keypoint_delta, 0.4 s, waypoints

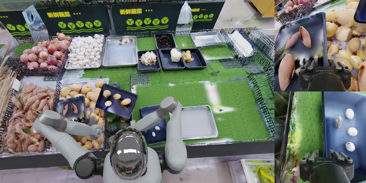R 46 1417 474, 34 88 32, 92 -39 9, 36. L -476 1325 554, -52 62 58, 85 44 30, 36. Camera 1363, -1 85 53, 100 1 0

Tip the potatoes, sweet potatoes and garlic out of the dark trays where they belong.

R501502501506498501497501499 L499502501494497498503501501
